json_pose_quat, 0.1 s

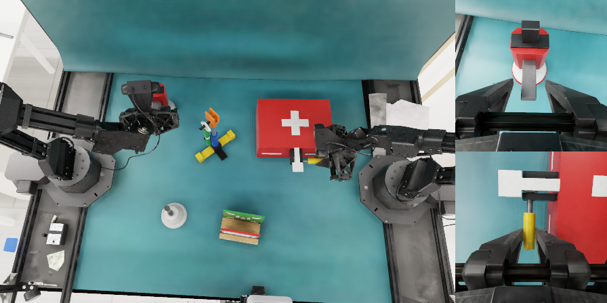R 62 -239 77, -2 43 -90, 100 5 0, 15. L 165 241 140, 70 8 -71, 12 -99 1, 41. Camera -254 9 988, 34 2 -94, 5 -100 0
{"right": {"position": [0.062, -0.239, 0.077], "rotation": [0.157, -0.671, -0.708, -0.151], "gripper": 0.015}, "left": {"position": [0.165, 0.241, 0.140], "rotation": [0.020, -0.922, -0.059, -0.383], "gripper": 0.041}}

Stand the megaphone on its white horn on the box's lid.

{"right": {"position": [0.063, -0.239, 0.077], "rotation": [0.157, -0.671, -0.709, -0.152], "gripper": 0.000}, "left": {"position": [0.166, 0.241, 0.140], "gripper": 0.042}}
